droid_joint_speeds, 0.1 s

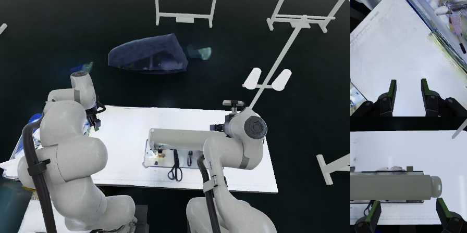R joints -3 -63 -7 -160 -2 127 -5, 353 -283 399, 49 1 -87, 0 -100 -1, 90. L joints 8 3 9 -124 8 113 -124, 452 397 216, -25 6 -97, 65 75 -12, 45. Camera -98 -36 1197, 54 -2 -84, 0 -100 2

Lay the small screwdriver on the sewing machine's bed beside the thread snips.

[0.00, 0.00, 0.00, 0.00, 0.00, 0.00, 0.00, 0.00, 0.83, 0.61, -0.34, 0.50, -0.14, 0.05, -0.06, 0.50]
